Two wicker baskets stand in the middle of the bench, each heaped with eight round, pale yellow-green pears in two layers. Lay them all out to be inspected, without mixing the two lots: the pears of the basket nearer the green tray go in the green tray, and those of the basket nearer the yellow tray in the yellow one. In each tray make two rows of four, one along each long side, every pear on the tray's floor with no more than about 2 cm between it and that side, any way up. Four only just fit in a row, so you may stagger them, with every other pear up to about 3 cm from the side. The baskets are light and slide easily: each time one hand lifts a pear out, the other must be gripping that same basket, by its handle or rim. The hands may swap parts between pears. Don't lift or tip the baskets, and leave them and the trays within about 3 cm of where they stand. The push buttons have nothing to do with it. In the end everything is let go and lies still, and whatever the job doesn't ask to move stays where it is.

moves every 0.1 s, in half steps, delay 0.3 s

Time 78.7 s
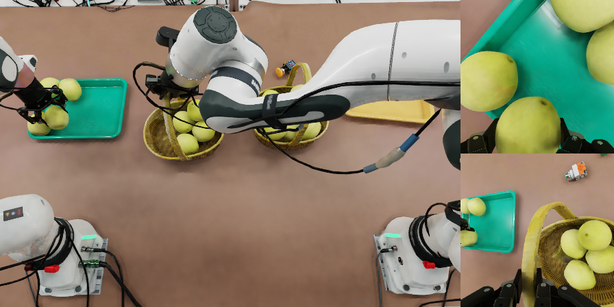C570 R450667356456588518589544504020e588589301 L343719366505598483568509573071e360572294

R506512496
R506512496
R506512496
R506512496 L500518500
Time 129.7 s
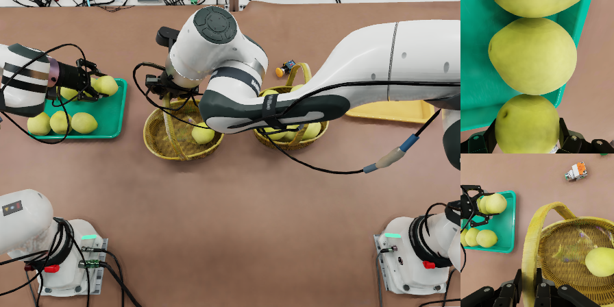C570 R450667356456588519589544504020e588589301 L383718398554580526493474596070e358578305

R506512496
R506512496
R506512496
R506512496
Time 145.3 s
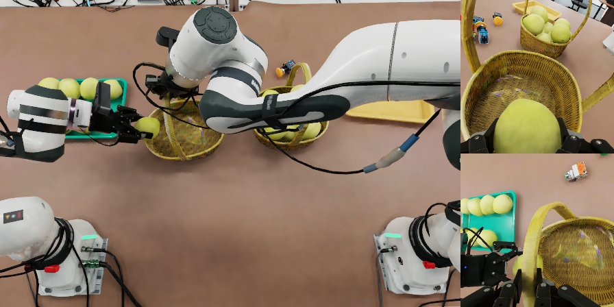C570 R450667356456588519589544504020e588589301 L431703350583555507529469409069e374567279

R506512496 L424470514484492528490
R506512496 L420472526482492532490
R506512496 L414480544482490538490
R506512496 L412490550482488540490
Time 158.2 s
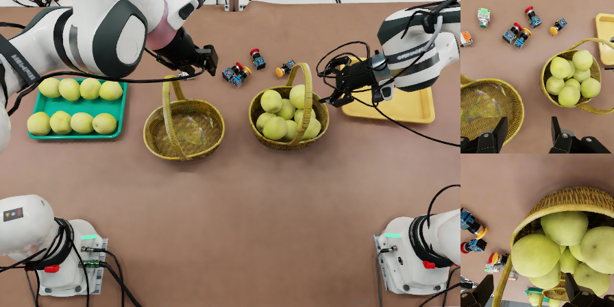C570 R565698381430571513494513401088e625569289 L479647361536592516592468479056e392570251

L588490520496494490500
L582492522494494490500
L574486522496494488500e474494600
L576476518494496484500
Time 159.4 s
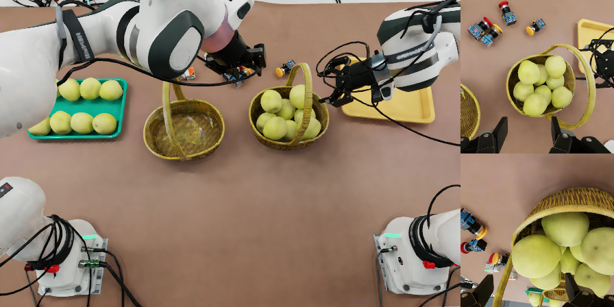C570 R565698381430571513494513401088e625569289 L508649361541590515591461489056e397571270

L604504534506492498500
L586500534504492498500
L584498534504492498500
L580496532502490496500
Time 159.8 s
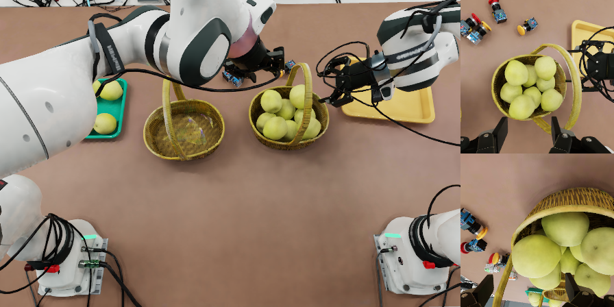C570 R565698381430571513494513401088e625569289 L519651360540590517592461492056e408575267

L580492530502492494500
L576492528502492494500
L566490528502494494500
L558490528502494494500
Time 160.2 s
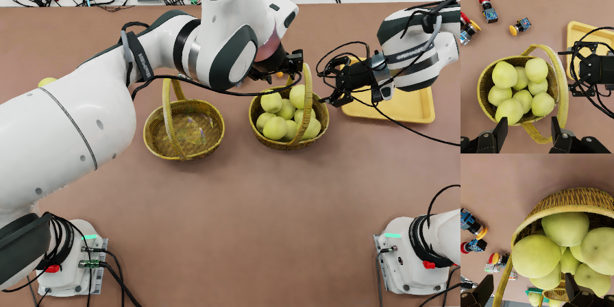C570 R565698381430571513494513401088e625569289 L529653361539590518592461494056e418581266

L550488528502494494500
L546486528500494494500
L542486526500494492500
L542484526500496492500
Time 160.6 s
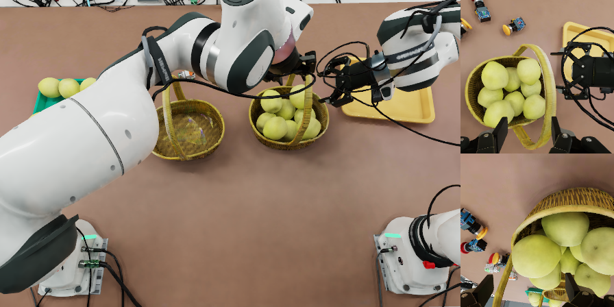C570 R565698381430571513494513401088e625569289 L535655361539590519592462495056e423585267

L542486526500496492500
L538484526500496492500
L534484526500496494500
L528482526500496494500e522524510
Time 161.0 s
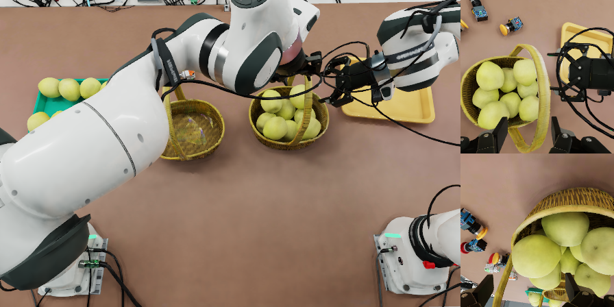C570 R565698381430571513494513401088e625569289 L539655361539590520592461496056e426588268

L526480524500498494500
L522480524502498492500
L520480526502498494500
L516482524504498494500
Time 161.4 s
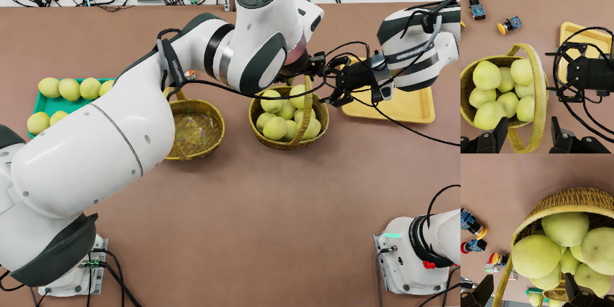C570 R565698381430571513494513401088e625569289 L541656361539590519592461497056e427590268

L512486518
L506492510
L502496502
hold
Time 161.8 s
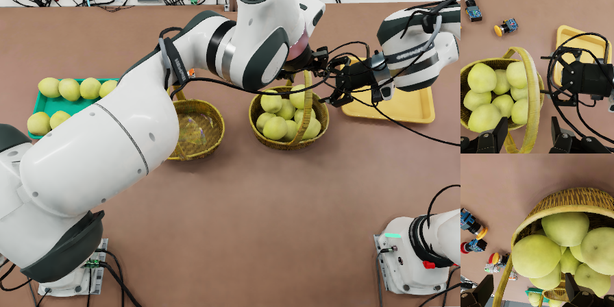C570 R565698381430571513494513401088e625569289 L543654364541589520591459498056e429591269

hold
L496500498
hold
L496500498
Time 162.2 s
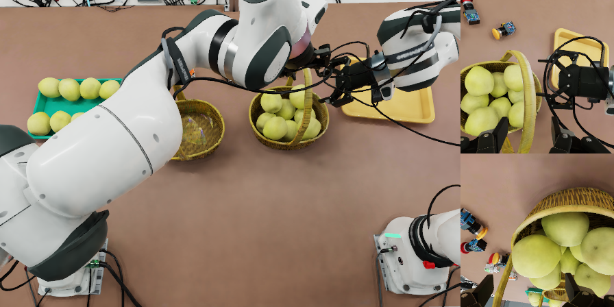C570 R565698381430571513494513401088e625569289 L544653365541589521591458498056e430592269

L496500496
L498500496
L498502496
L498502496
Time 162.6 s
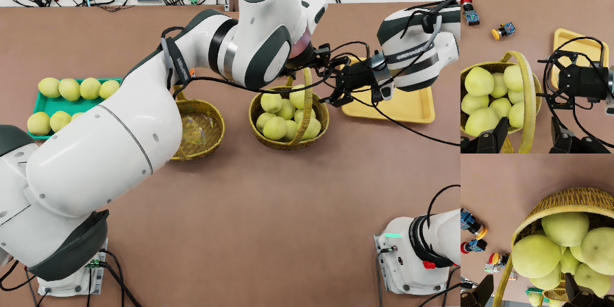C570 R565698381430571513494513401088e625569289 L544653365541589521591458498056e430592269

L498502496
L498502496
L498502496
L498500496
L498500496
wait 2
L498496498
L498496500
L498496500
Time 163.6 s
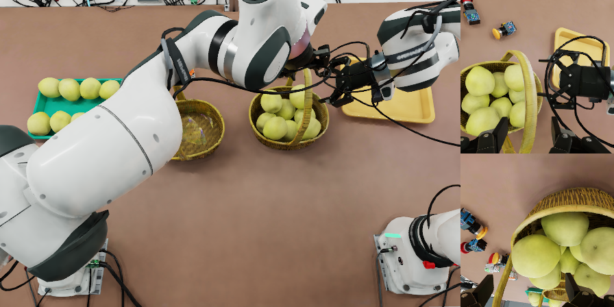C570 R565698381430571513494513401088e625569289 L544654365541589521591459498056e430592269

L498496498
L498496498
hold
hold
hold
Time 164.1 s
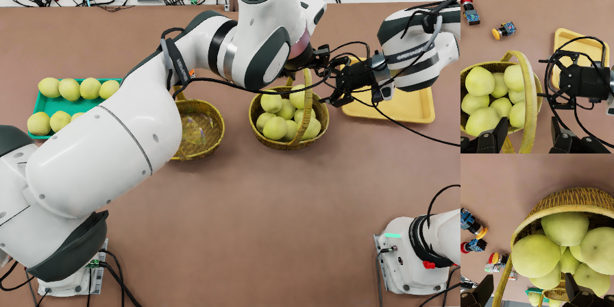C570 R565698381430571513494513401088e625569289 L543654365541589521591458498056e430592269

hold
hold
hold
L510520506
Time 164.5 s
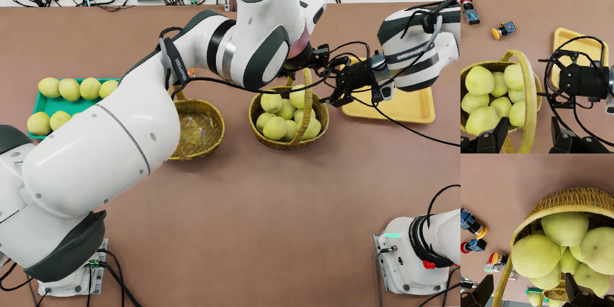C570 R565698381430571513494513401088e625569289 L543653364541589521591458498056e429591269

L518540512
L518538512
L526548518
L528552526
L530552528502500502500
L530546528
L530538528
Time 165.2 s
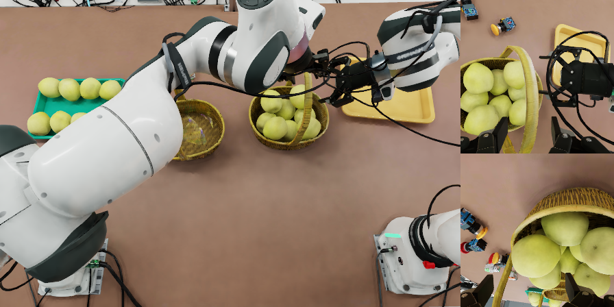C570 R565698381430571513494513401088e625569289 L544657363542589520591458498056e430592269

L532530528
L532528526
L532528526
L532526524
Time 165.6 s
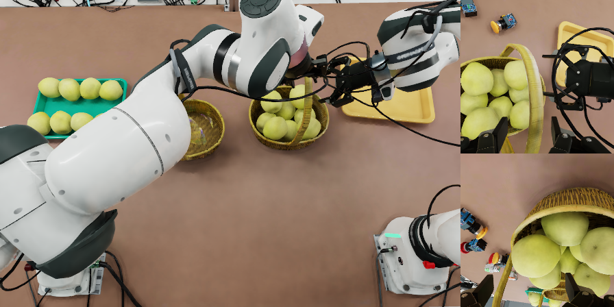C570 R565698381430571513494513401088e625569289 L545662364541589519591458498056e432594270

L528520524
L526516522
L524512522
L522510520
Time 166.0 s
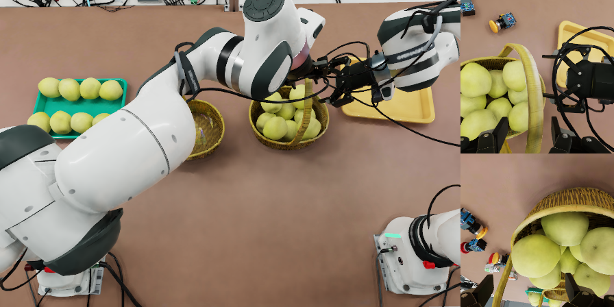C570 R565698381430571513494513401088e625569289 L546665365541589519591458498056e433596271

L522510520
L522510518
L520504512502500500460
L518496504502502500460
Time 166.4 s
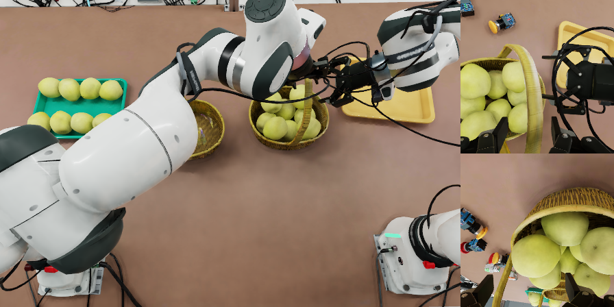C570 R565698381430571513494513401088e625569289 L547665366541589519591459498056e434597271

L512490498500502498460
L504488494500500498460
L496490494498500500475
L494490494498500500479
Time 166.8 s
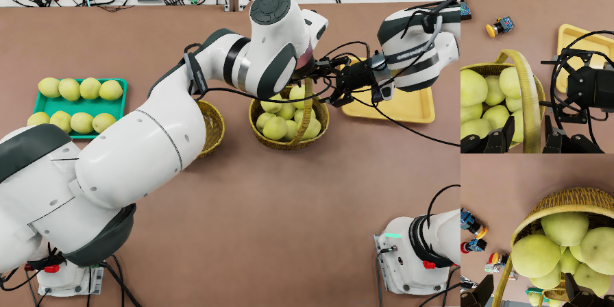C570 R565698381430571513494513401088e625569289 L549668369541589521591459497032e436600273

L494490494498500500479
L494490494498500500479
L494490496
L494490496
L494490496
L496490498
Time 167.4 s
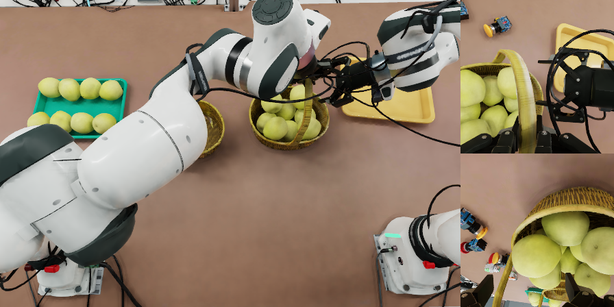C570 R565698381430571513494513401088e625569289 L550668368541589521591459496021e436601274

L496498500
L496504500
L496506500
L496506500
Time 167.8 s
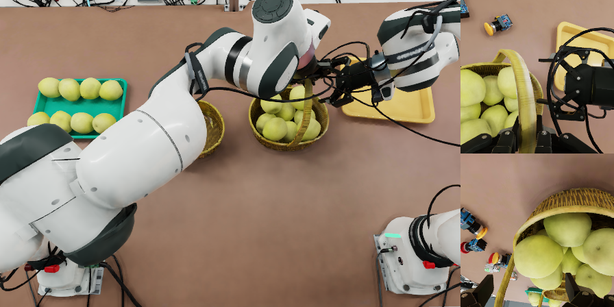C570 R565698381430571513494513401088e625569289 L550668368541589520591459497021e436601274

L498504500
hold
hold
hold
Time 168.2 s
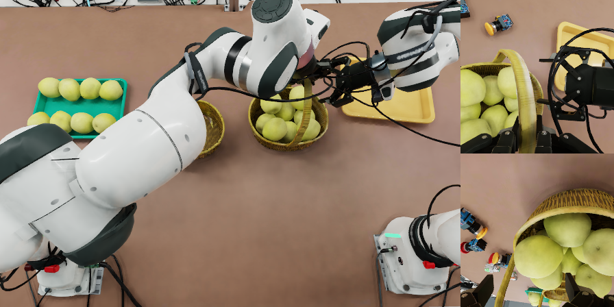C570 R565698381430571513494513401088e625569289 L549668368541589520591459497021e436601274

hold
hold
L500502498
L500502498
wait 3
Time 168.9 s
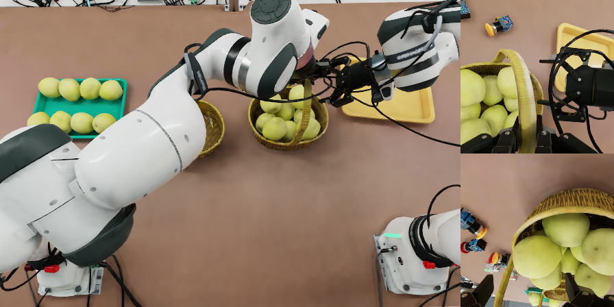C570 R565698381430571513494513401088e625569289 L549668368541589520591459497021e436600273

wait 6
R496510500500492500500
R490520498500486500500
R482534498502480500500
R480550502504474500500
R470566508502474498500
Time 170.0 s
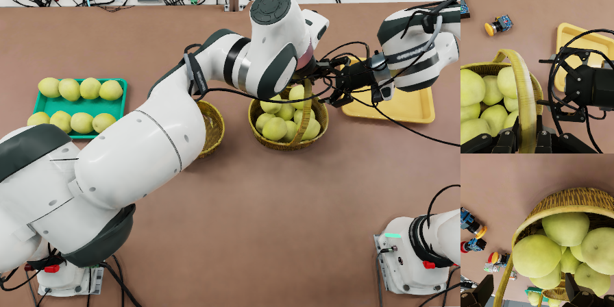C570 R564697380430570513495513401088e625569289 L549668368541589520591459497021e436600273

R462574514502478498500
R456578518500484498500
R450576518500490498500
R454566520502494498500
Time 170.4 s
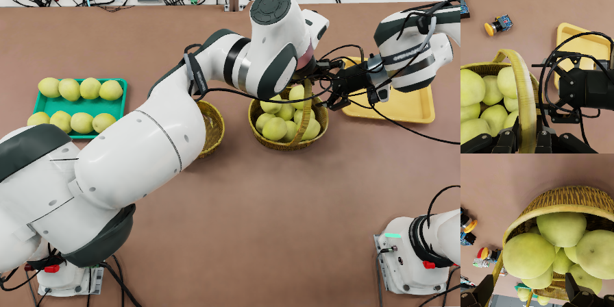C570 R561700378428569507504514401088e623571292 L549668368541589520591459497021e436600273

R460556522
R474542522
R484532520
R492526518
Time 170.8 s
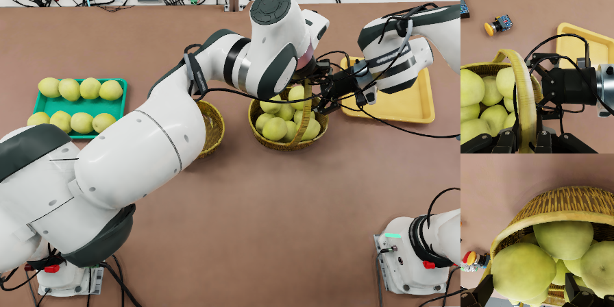C570 R555708378427569503509513401088e620574300 L549668368541589520591459497021e436600273

R494522518
R496520514
R496516510
R498510506500500500460
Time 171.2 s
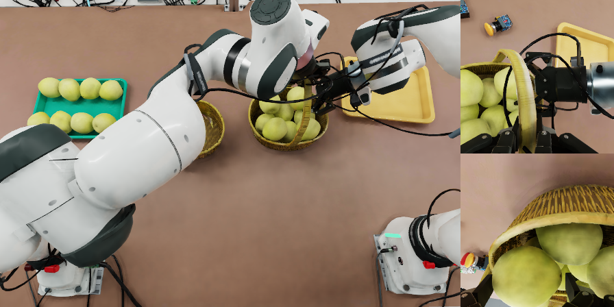C570 R553711379428569503509514401088e619576302 L549668368541589520591459497021e436600273

R500504504500500500460
R500498502500500500460
R504500496498500500460
R502498496500500500460
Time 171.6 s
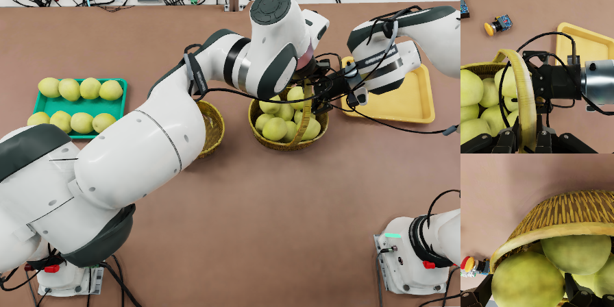C570 R552713380428569503509515402087e618577305 L549668368541589520591459497021e436600273

R502498496500500500460
R502498496
R502498496
R502500496
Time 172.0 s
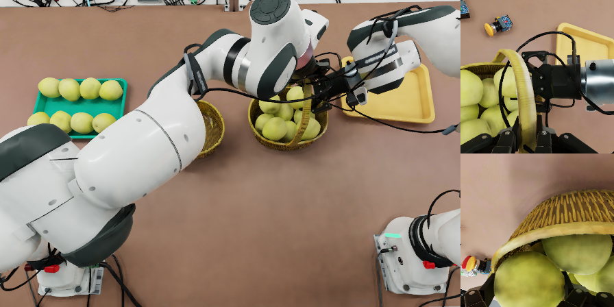C570 R552713381428569504509515402080e618577304 L549668368541589520591459497021e436600273

R502500496
R516478498
R528458498
R548436500498500498490
R568416500
R590420508498504494490
R606434512498506492490
R584454502496504494490
R580472494494502492490
R580484494492502490490
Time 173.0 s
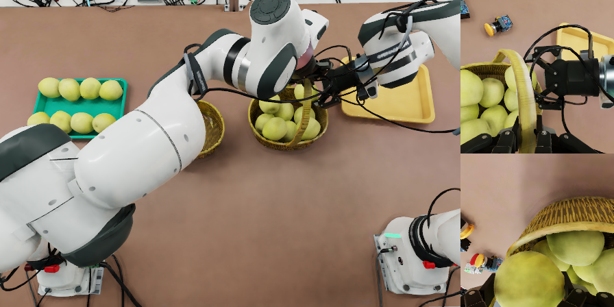C570 R558708383429570504510516402080e620575301 L549668368541589520591459497021e436600273

R590486498492502488490
R572484496494502492490
R576480500494504492490
R580480502494504490490
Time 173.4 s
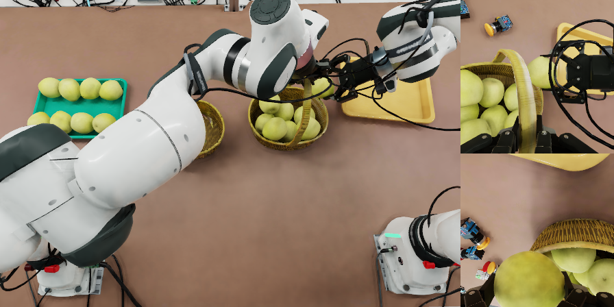C570 R572704386433574507508516402080e624573298 L549668368541589520591459497021e436600273

R590482504494504488490
R576480502494504490490
R578482506494504490490
R580484510494504490490
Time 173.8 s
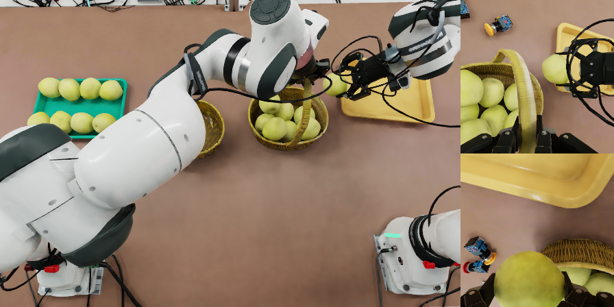C570 R584705389437577508507516402080e627572298 L549668368541589520591459497021e436600273

R590486516494504488490
R574484514494504490490
R576490518494504490490
R578496520494506490490
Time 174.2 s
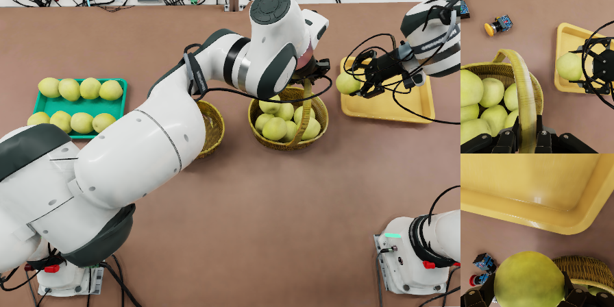C570 R594706391441580509507515401080e628572298 L549668368541589520591459497021e436600273

R588502524494506488490
R576504520492506488490
R580512524492506486490
R582518530492506486490
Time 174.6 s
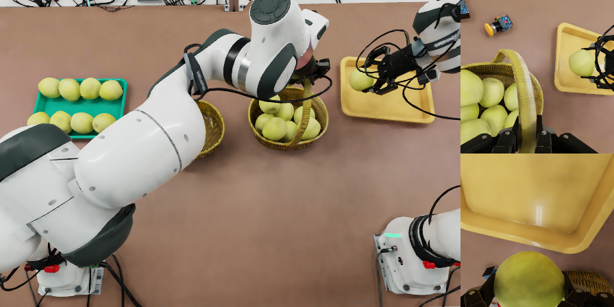C570 R607705394446584511505516401079e631572298 L549668368541589520591459497021e436600273

R590524534494506484490
R578522532494506486490
R584522532494506484490
R588522534494506482490
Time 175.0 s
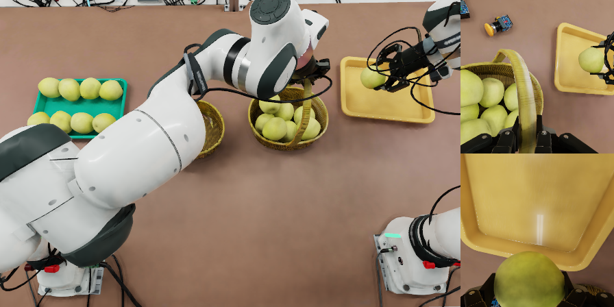C570 R618707397451586512504515401079e632573300 L549668368541589520591459497021e436600273

R596520536496508482490
R582516530496506484490
R584516530494506484490
R590516530494506484490
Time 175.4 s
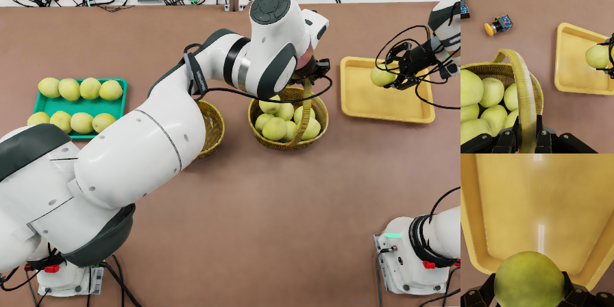C570 R629710401457589513502515401079e633575304 L549668368541589520591459497021e436600273

R598518534496508482490
R584516530496508484490
R588516530496508484490
R590514530494508484490
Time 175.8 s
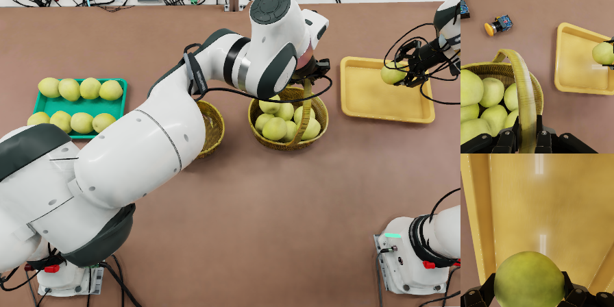C570 R640712405463592514501516401079e635577308 L549668368541589520591459497021e436600273

R594514530496508484490
R584510526496508486490
R576510524496508486490
R566508520494506488490
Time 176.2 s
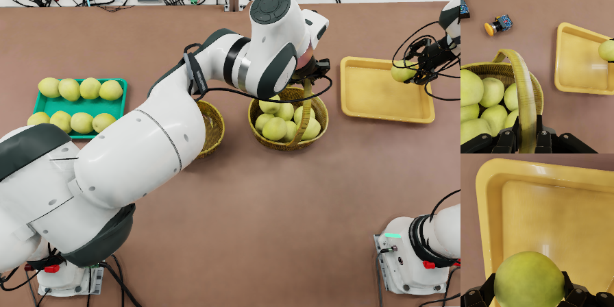C570 R652714409470594516500516401079e636580311 L549668368541589520591459497021e436600273

R558506518494506488490
R552506516494506490490
R546504514496504490490
R536502508496504492490
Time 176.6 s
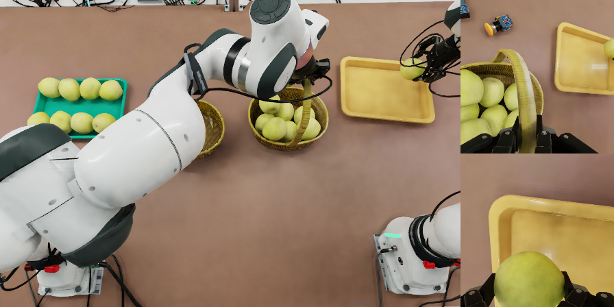C570 R661716412475595517498517401079e637582314 L549668368541589520591459497021e436600273

R532506506496504492490
R530510504494504494490
R530512504494504494490
R532516506494504494490
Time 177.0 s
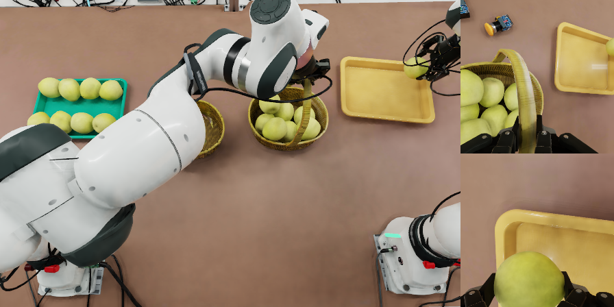C570 R665717413477596517497517402079e638584316 L549668368541589520591459497021e436600273

R530514506496504494490
R526510506496502494490
R520504504496502496490
R518500504
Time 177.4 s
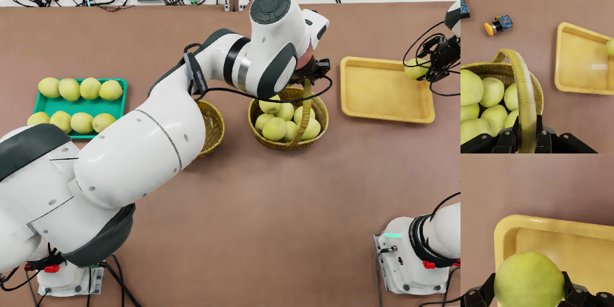C570 R666718414478596517497517401079e638584317 L549668368541589520591459497021e436600273

R516498504
R516496502
R514498502
R508500500
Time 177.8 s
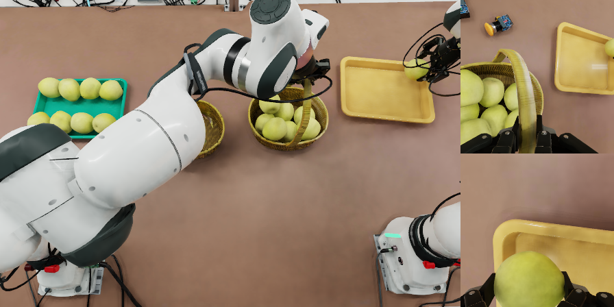C570 R667720414479596517497517401079e638585318 L549668368541589520591459497021e436600273

hold
hold
hold
hold
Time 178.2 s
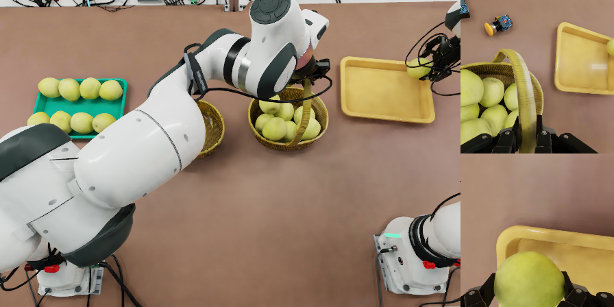C570 R670719415481597516497516401079e638586318 L549668368541589520591459497021e436600273

hold
hold
hold
R502504500506500504490
